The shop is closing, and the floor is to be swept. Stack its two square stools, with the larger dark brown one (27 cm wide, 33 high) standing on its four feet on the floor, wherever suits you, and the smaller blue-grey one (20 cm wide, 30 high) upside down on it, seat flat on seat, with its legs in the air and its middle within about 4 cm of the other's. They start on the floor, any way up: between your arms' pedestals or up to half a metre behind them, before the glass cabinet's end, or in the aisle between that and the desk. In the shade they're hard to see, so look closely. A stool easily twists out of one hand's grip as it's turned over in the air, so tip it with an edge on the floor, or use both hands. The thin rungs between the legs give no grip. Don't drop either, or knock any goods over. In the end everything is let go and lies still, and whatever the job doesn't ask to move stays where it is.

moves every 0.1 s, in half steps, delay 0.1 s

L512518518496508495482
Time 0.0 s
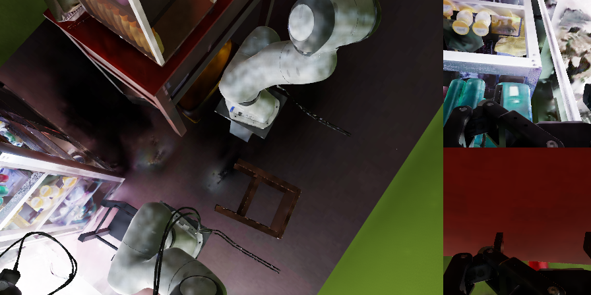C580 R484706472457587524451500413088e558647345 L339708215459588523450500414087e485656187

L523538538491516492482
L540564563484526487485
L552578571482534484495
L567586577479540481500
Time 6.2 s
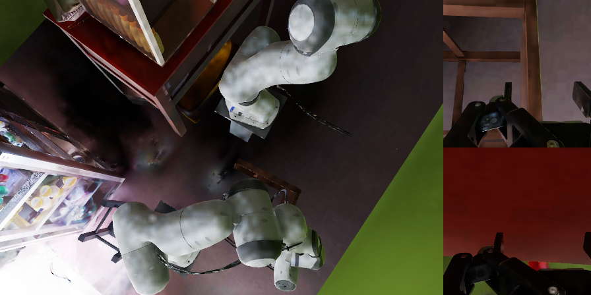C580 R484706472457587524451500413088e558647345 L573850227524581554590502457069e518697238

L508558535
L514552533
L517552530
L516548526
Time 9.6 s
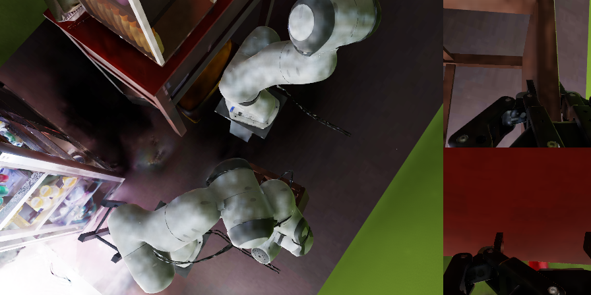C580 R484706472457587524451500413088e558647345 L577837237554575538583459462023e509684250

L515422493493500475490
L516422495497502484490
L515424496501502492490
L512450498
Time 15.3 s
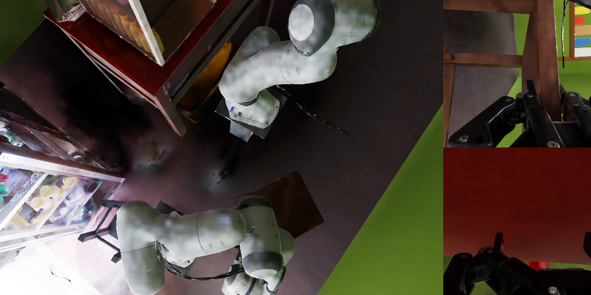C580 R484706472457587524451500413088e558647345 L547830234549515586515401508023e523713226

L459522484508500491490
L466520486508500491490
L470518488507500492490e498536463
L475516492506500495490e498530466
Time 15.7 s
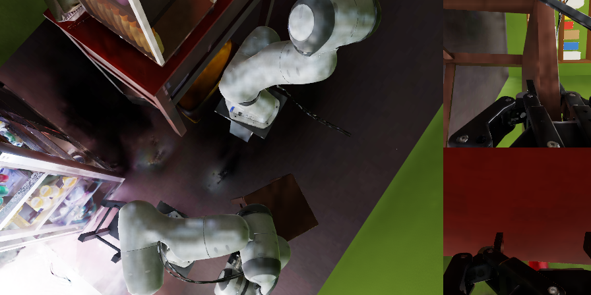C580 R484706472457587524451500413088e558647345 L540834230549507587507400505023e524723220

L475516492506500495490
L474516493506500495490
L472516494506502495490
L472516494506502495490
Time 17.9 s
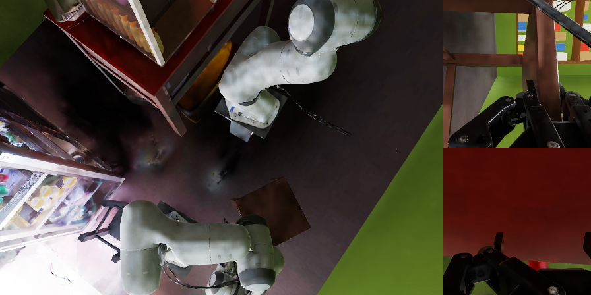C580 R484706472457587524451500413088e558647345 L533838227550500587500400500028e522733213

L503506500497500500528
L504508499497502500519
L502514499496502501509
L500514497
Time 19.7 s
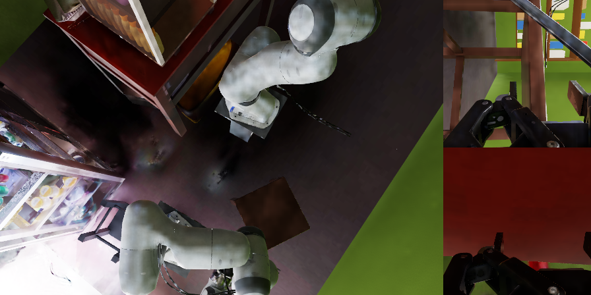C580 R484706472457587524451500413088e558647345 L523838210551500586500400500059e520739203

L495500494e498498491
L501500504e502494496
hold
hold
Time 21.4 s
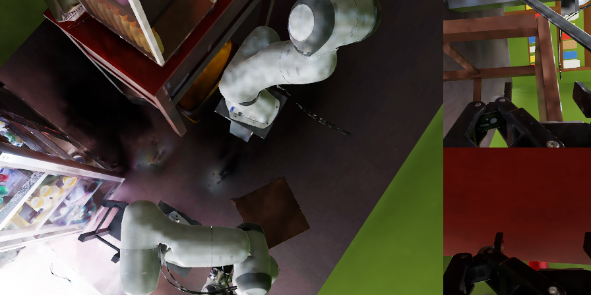C580 R484706472457587524451500413088e558647345 L515845221537511592519402504070e521738211

L445536594489468540500e511458568
L443530582486466537500
L442526578486464534500
L439524580482460532500
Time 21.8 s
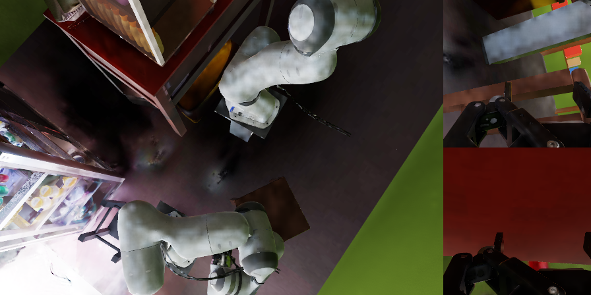C580 R484706472457587524451500413088e558647345 L503852239508526596542412520070e522730228

L442518581481458528500e487456598
L447510568479456522500e479448589
L450506559479458519500
L443500551477458519500
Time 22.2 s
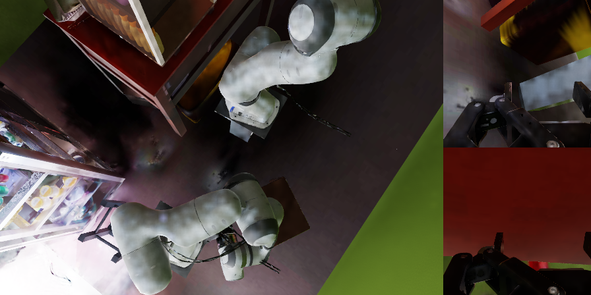C580 R484706472457587524451500413088e558647345 L492854253476537590546423544070e518723247

L433496554475454517500
L421486551476452515500
L408482546477454513500
L393480527481454508500
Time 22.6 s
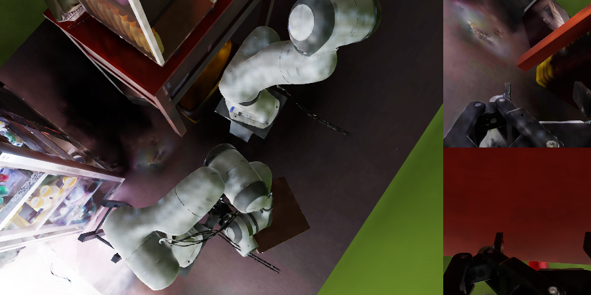C580 R484706472457587524451500413088e558647345 L474852264440546565532439573070e504713270

L389480513485452504500
L404478506489450499500
L420480506495448494500
L438478506499448493500e423450539
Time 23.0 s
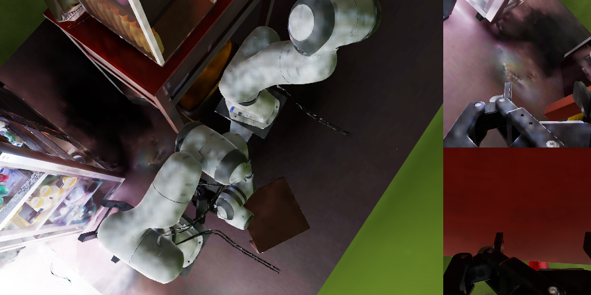C580 R484706472457587524451500413088e558647345 L454848266421551535501445583070e487704285

L443478503501450492500e426450529
L451480493502450490500
L449478487502450490500
L446476482502448490500
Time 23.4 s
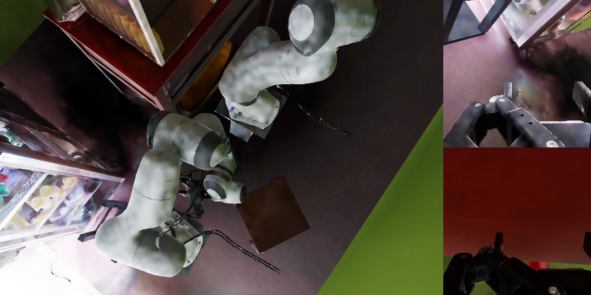C580 R484706472457587524451500413088e558647345 L443843265417555504467444576070e470694290

L452476479504448492500
L460474476504448492500
L463476473504450492500
L465476472504450492500
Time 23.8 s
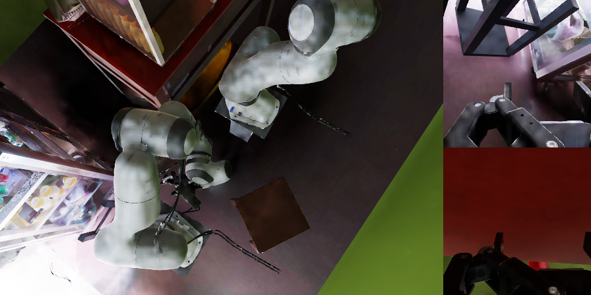C580 R484706472457587524451500413088e558647345 L434839260425561475437444554070e451684291

L465476472507450492500
L473478476507450492500
L476478473507450492500
L479478474507448492500
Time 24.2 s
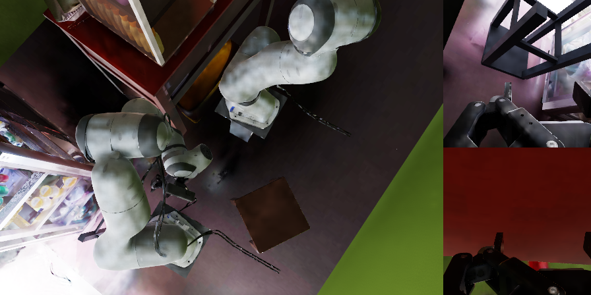C580 R484706472457587524451500413088e558647345 L428834255442566452419446523070e435675287

L479480474508448494500
L481480477509450492500
L485480476509452492500
L488480476509450492500
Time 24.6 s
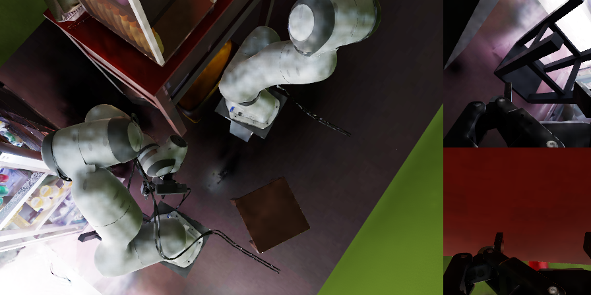C580 R484706472457587524451500413088e558647345 L425830250467572440415449486070e422668279

L488482476508450494500
L491486474508450494500
L495486468508450494500
L495488463508450494500
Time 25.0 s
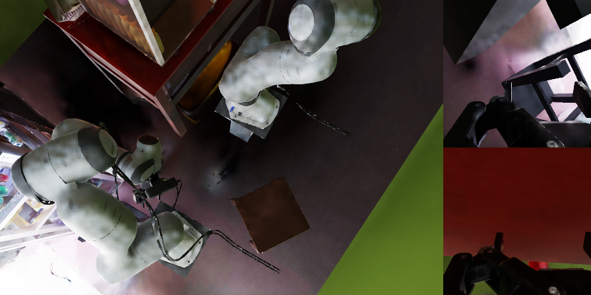C580 R484706472457587524451500413088e558647345 L423827245493577437426454451070e411662268

L494488461507450492500
L489496465508450494500
L485500471508448494500
L475504472507450497500
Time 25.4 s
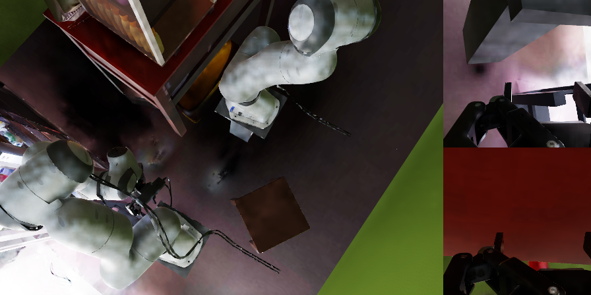C580 R484706472457587524451500413088e558647345 L421826238520580444450459424070e402659256

L470504473507450497500
L466506471510450500500
L465508469510450500500
L460512463511450501500
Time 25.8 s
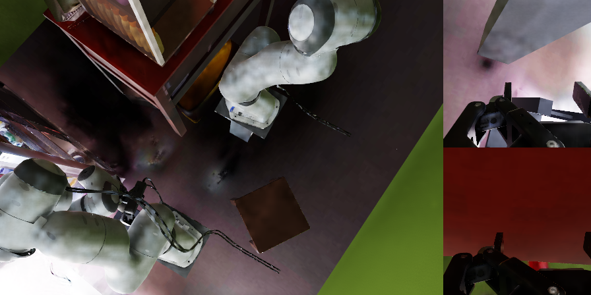C580 R484706472457587524451500413088e558647345 L413827232538584460483464408070e393659242

L457514463510450502500
L455516457511450504500
L454516455511452507500
L450516448512452511500
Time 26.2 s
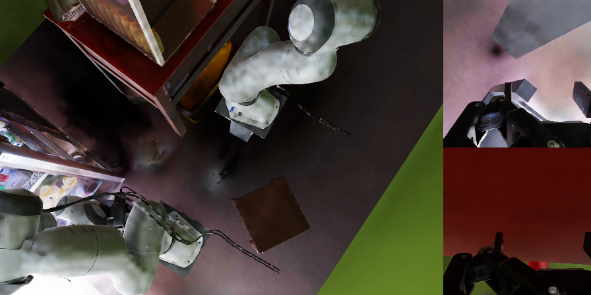C580 R484706472457587524451500413088e558647345 L405829225545587480516470406070e387659227

L451518442510452512500
L450520435510452515500
L449520431509454518500
L448518426508456522500
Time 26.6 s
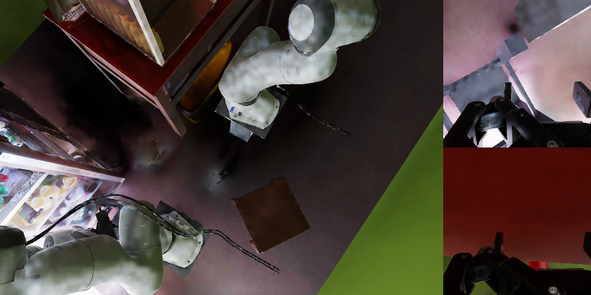C580 R484706472457587524451500413088e558647345 L393832211538592501553479418070e385661208

L448516423506456523500
L454514427506462523500
L462512433505468522500
L472508446501474517500
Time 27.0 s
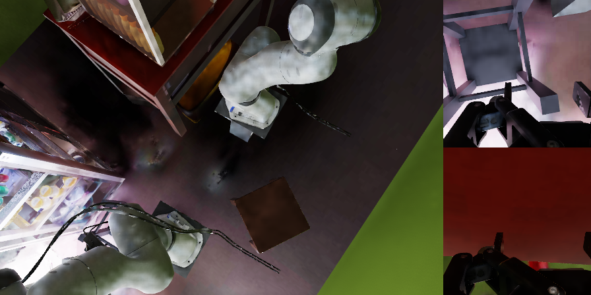C580 R484706472457587524451500413088e558647345 L382835193517598514580495441070e390664187

L477506459499480514500
L486504483501492507500
L496504498
L503502503
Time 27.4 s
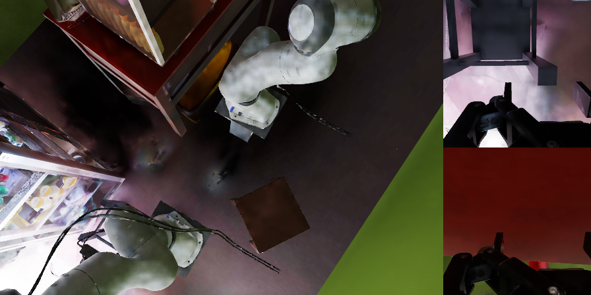C580 R484706472457587524451500413088e558647345 L379835187509599515586500448070e394665180

hold
hold
hold
hold
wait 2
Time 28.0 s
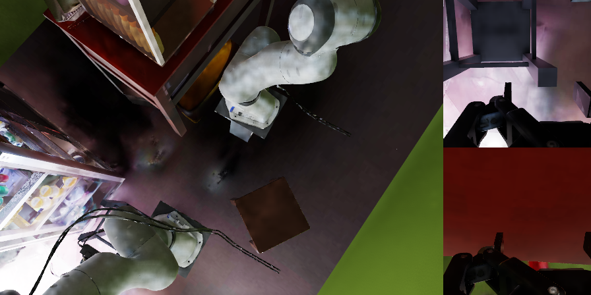C580 R484706472457587524451500413088e558647345 L379835188509598515585500448070e393666179

hold
L503522500
L506542498500498500500
L510560497
L516562497
L511560501
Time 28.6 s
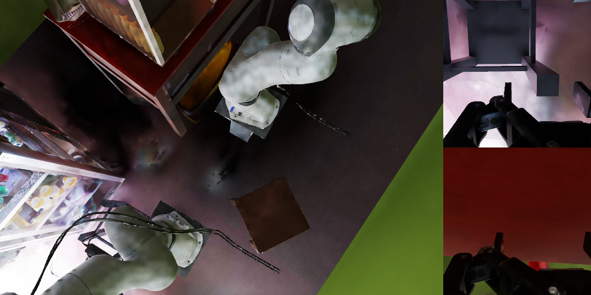C580 R484706472457587524451500413088e558647345 L382845188509598516586500449070e387676175

L505560503
L501554504
L503546503
L503522500497498500460
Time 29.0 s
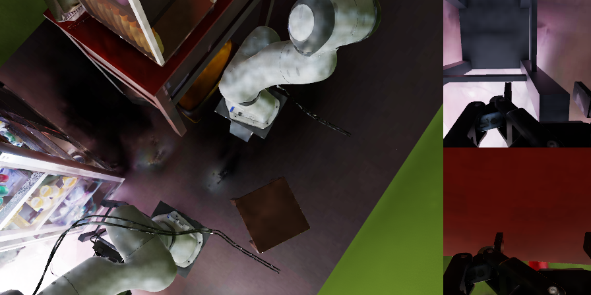C580 R484706472457587524451500413088e558647345 L383856189509598516586500448070e381687174

L500506497497498500460
L499496498498500501460
L499498498500500500460
L502498499500500500460
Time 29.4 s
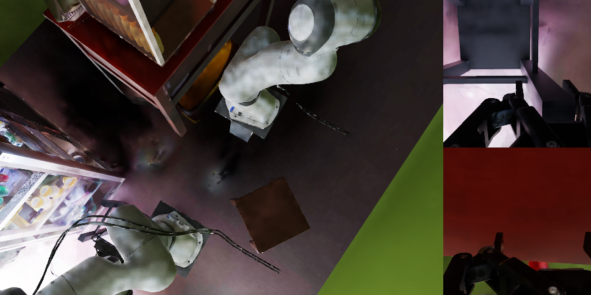C580 R484706472457587524451500413088e558647345 L383857189509598515586500449037e380690174

L500498497500500500462
L497498500500500500470
L498498501500500500470
L498498501500500500470
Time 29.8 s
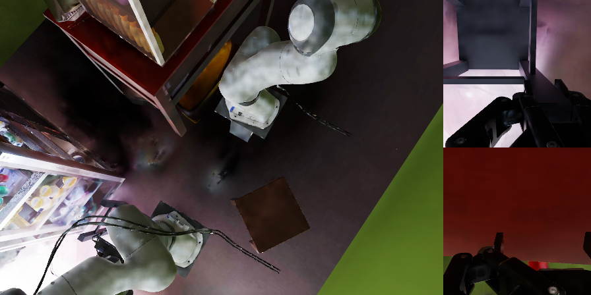C580 R484706472457587524451500413088e558647345 L383857189509598515586500449030e381688174

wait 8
L503480503
L505462506
L505438506
L505430503
L501436502
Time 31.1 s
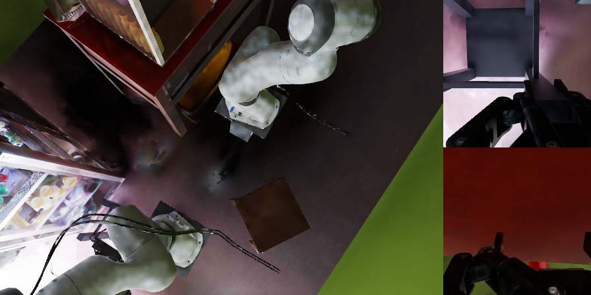C580 R484706472457587524451500413088e558647345 L384847190509598515586500449029e384680176

L504448505
L503474500
L500492500
hold
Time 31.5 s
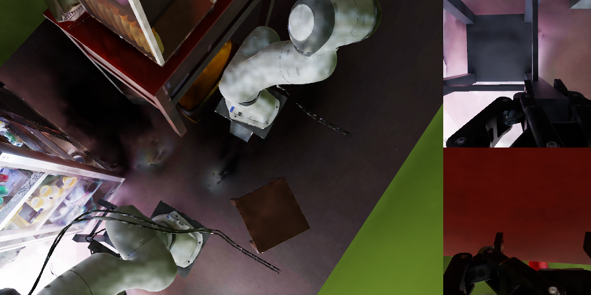C580 R484706472457587524451500413088e558647345 L384840191510598515586499449028e389671178

hold
hold
hold
hold
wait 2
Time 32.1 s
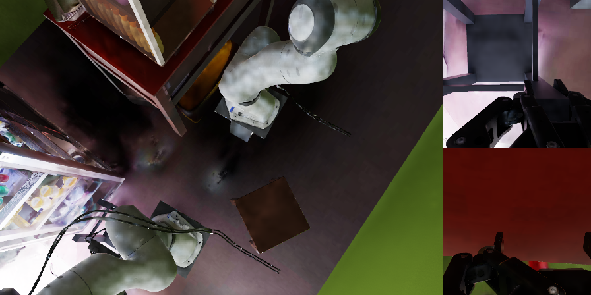C580 R484706472457587524451500413088e558647345 L384841191509598515586500449028e388671179

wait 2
L500498513500510500490
L500494526500518500490
L502488544500528500490
L503484552498534501490
L504484553498538501490
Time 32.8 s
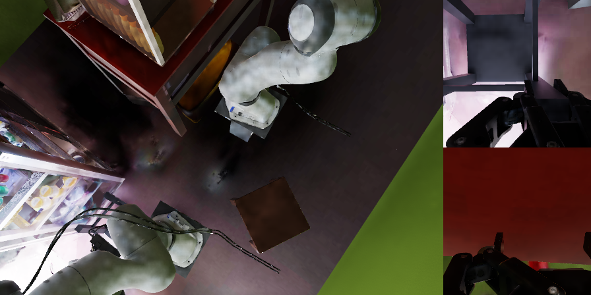C580 R484706472457587524451500413088e558647345 L384839199511598514574501433028e385671185

L503488549498538501490
L502490544497538500490
L503490542497538500490
L504490543497538500490
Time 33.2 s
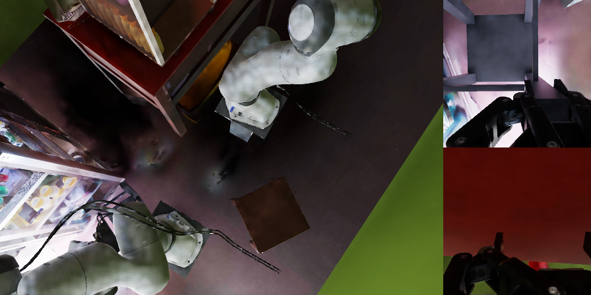C580 R484706472457587524451500413088e558647345 L384837210514599510552501415028e381669199

L503490542497536500490
L501492540497536500490
L501492540497538500490
L503492542499538498490
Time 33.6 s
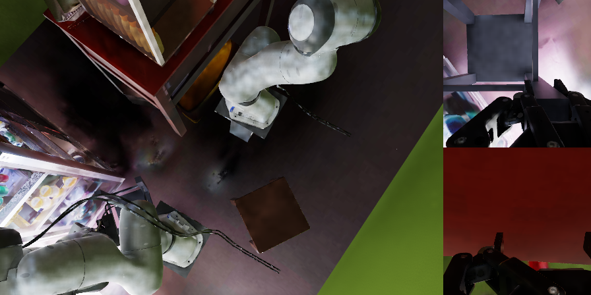C580 R484706472457587524451500413088e558647345 L384836219516599505526501404028e379667212

L503492539497538500490
L502492537497538500490
L503494539497538500490
L506494539499538498490
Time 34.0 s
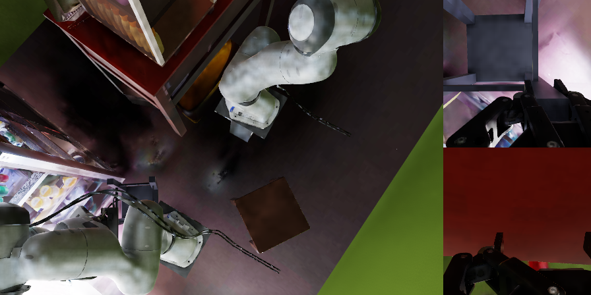C580 R484706472457587524451500413088e558647345 L385835229517599500498501400028e380666225

L505492535498538501490
L505492532498538501490
L508494535498538501490
L512494534499538498490
